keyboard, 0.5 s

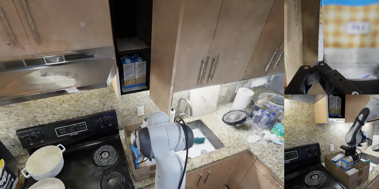R 38 1049 753, -1 100 4, -34 -4 94, 67. Camera 1198, 0 57 82, 100 1 0

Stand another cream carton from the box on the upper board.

> a27 r117 w6 i10 q11 l1 x39
